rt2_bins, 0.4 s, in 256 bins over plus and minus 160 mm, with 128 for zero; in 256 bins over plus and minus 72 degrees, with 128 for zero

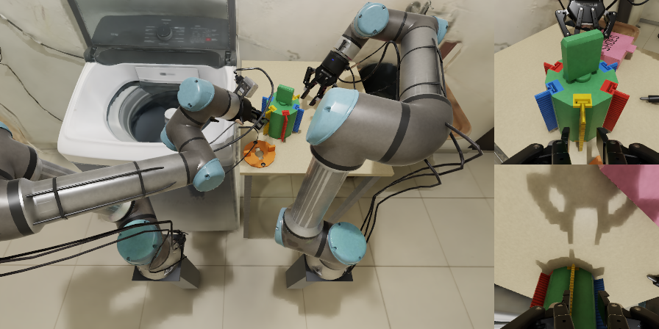R 477 -225 978, -39 51 -77, -76 -65 -5, 37. L 374 -56 994, 41 -57 -71, -81 -58 0, 36. Camera -184 3 1611, 52 -1 -85, 0 -100 2

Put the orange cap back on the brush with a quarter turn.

0 74 95 119 112 96 169 149 90 147 110 161 148 109 167
